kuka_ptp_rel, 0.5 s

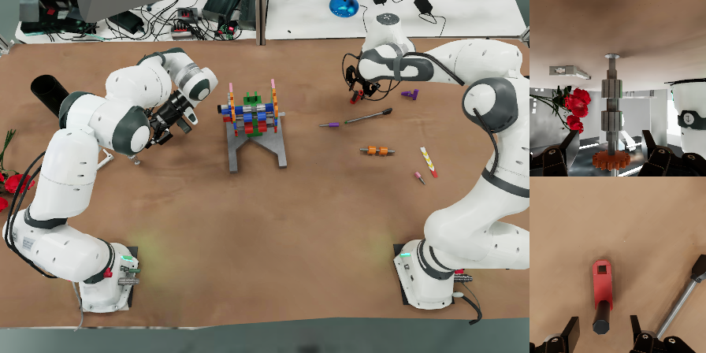R joints -16 43 33 -95 -26 128 73, 653 -372 66, -3 1 -100, -71 -71 1, 56. L joints -29 53 0 -82 25 62 18, 426 447 107, -64 73 -25, -75 -66 -1, 63. Camera -177 3 1172, 39 0 -92, -1 -100 0

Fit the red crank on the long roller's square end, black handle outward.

R: PTP_REL {A1 0.67, A2 1.68, A3 -1.20, A4 -0.12, A5 -0.57, A6 2.17, A7 -0.21}
R: GRIP(56.1)
L: GRIP(63.9)
